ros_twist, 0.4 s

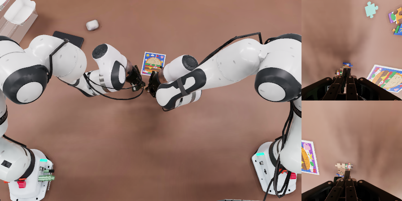R 338 11 31, 9 42 -90, -100 1 -10, 0. L 364 36 28, -1 -42 -91, 100 2 -2, 0. Camera -187 17 1302, 34 -1 -94, -3 -100 0

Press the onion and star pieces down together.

right_twist: {linear: {x: -0.001, y: -0.004, z: -0.014}, angular: {x: 0.00, y: 0.00, z: 0.00}}
right_gripper: {position: 0.000}
left_twist: {linear: {x: -0.003, y: 0.002, z: -0.012}, angular: {x: 0.00, y: 0.00, z: 0.00}}
left_gripper: {position: 0.000}
